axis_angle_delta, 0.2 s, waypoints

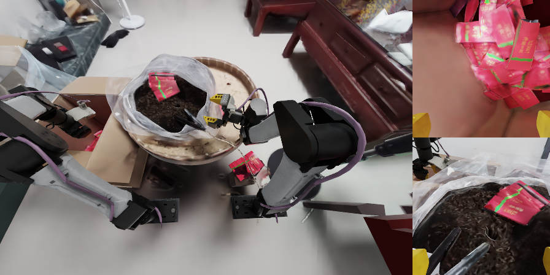R 372 -28 566, 36 93 2, 91 -35 22, 80. L 368 595 454, 24 32 -91, -57 -72 -40, 75. Camera 49 8 981, 42 -4 -91, -4 -100 2

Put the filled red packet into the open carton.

right gripper: 8.0
left position: -0.4 -2.0 4.5; rotation: -0.54 -0.60 -0.59 6.6; gripper: 7.6
